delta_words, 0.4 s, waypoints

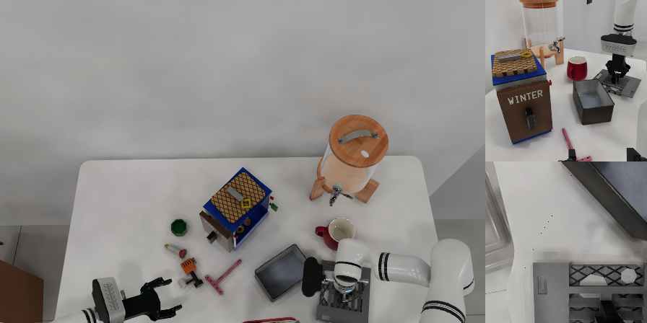R 280 1286 208, 18 98 -2, 18 -1 98, 14. L -188 1124 174, 75 56 35, 42 0 -91, 62. Camera 1328, -1 90 44, 100 1 0

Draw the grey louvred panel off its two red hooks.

R down 1 near 1 tipaway 0 open 32 L right 0
